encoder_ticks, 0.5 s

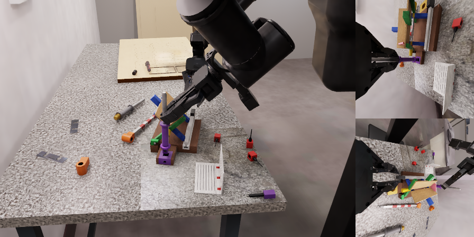R joints -66 -66 102 -100 -36 -4 39, 351 -144 62, -2 71 -70, 100 3 0, 23. L joints 79 157 29 -137 -72 60 -86, 389 114 142, 71 12 -69, -17 99 0, 12. Camera 242 755 499, 16 -86 -48, -98 -18 0
1295,1299,3211,912,1634,2007,2492,23,2947,3838,2377,493,1232,2729,1072,12

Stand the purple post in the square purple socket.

1295,1299,3211,912,1634,2007,2492,24,2955,3842,2372,498,1222,2736,1068,0
